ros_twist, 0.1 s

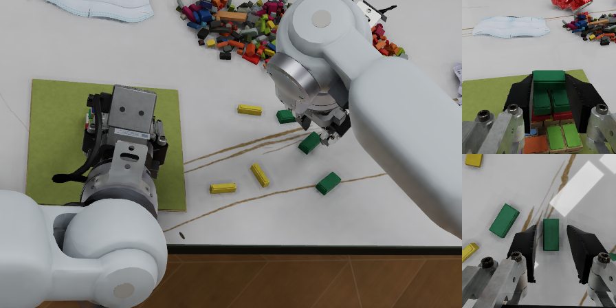R 605 -431 26, 28 -33 -90, -77 -64 0, 30. L 619 -181 69, 91 -20 -36, -21 -98 0, 31. Camera -15 -13 854, 55 -28 -78, -16 -96 23

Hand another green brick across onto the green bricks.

right_twist: {linear: {x: 0.000, y: -0.009, z: -0.025}, angular: {x: 0.00, y: 0.00, z: 0.00}}
right_gripper: {position: 0.030}
left_twist: {linear: {x: 0.002, y: -0.002, z: 0.003}, angular: {x: 0.01, y: -0.03, z: 0.01}}
left_gripper: {position: 0.027}
